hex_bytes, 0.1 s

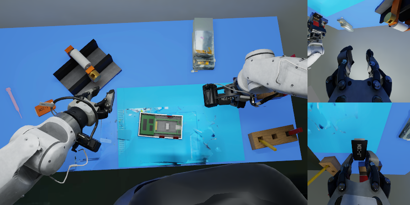R 265 941 261, -6 100 -1, -7 1 100, 37. L -135 760 221, 43 60 67, -89 15 44, 37. Camera 1005, 0 97 25, 100 0 0

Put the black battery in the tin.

7B681C7FE8048137F6FFF800800800800800800B40
